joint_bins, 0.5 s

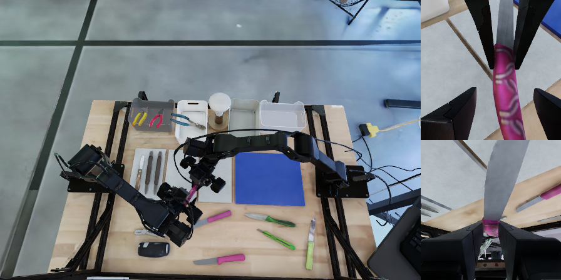R joints -3 134 111 -43 -33 -51, -48 86 88, -51 38 -77, -60 -80 0, 19. L joints -33 108 65 -43 -50 -85, -78 109 84, 61 -45 -65, -60 -80 -1, 48. Camera -290 25 1024, 43 1 -90, 2 -100 0

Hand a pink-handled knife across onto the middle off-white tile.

128 128 128 128 128 128 0 128 128 128 129 128 128 0
